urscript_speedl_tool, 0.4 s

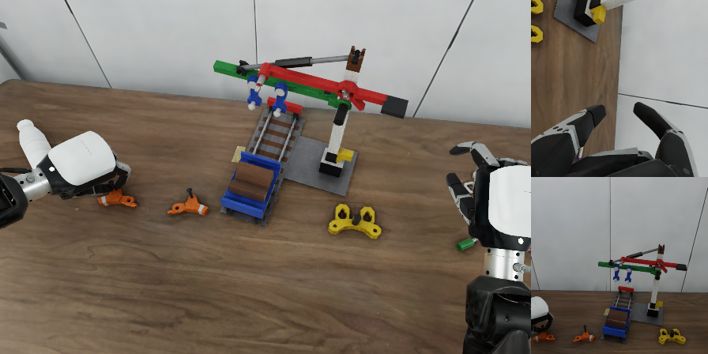R 294 573 323, -16 61 78, 2 -79 62, 29, tips -9 130 178, -6 180 173, -12 129 110, -34 125 105, -51 127 109. L -305 732 370, 6 100 2, 90 -7 42, 4, tips 49 144 166, 45 169 160, 41 132 105, 62 128 97, 78 128 96. Camera 759, -1 88 47, 100 1 0

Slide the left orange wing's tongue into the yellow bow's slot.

speedl(in_tool([0.000, 0.000, 0.000, 0.00, 0.00, 0.00]), a=5) # right
rq_move(173) # right
set_thumb([0.000, 0.000, 0.000]) # right
set_index([0.000, 0.000, 0.000]) # right
set_middle([0.000, 0.000, 0.000]) # right
set_ring([0.000, 0.000, 0.000]) # right
set_little([0.000, 0.000, 0.000]) # right
speedl(in_tool([-0.001, 0.002, -0.009, 0.01, 0.01, 0.01]), a=5) # left
rq_move(255) # left
set_thumb([0.000, 0.000, 0.000]) # left
set_index([0.000, 0.000, 0.000]) # left
set_middle([0.000, 0.000, 0.000]) # left
set_ring([0.000, 0.000, 0.000]) # left
set_little([0.000, 0.000, 0.000]) # left
